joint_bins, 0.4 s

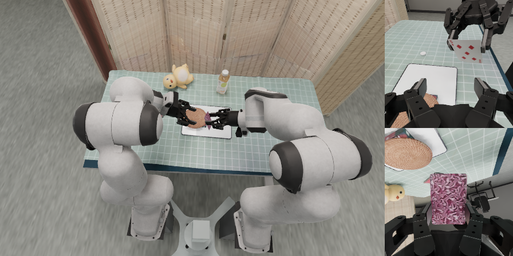R joints 0 -7 12 -153 94 123 7, 409 1 213, 18 88 -45, -93 30 22, 50. L joints 4 2 -1 -146 -76 115 97, 433 83 185, 8 -87 -48, -99 -11 4, 73. Camera -173 49 1139, 49 3 -87, 10 -99 2

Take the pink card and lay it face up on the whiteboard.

118 161 115 148 118 70 83 91 138 150 134 132 113 79 159 220
